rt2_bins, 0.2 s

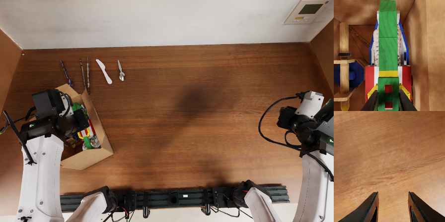R 281 -403 206, 66 -22 -71, -33 -95 -1, 30. L 278 346 167, 37 16 -92, 42 -91 1, 17. Camera 67 31 793, 36 -2 -93, -3 -100 0

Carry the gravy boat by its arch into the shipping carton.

0 128 128 128 128 128 128 173 128 128 122 128 128 128 255
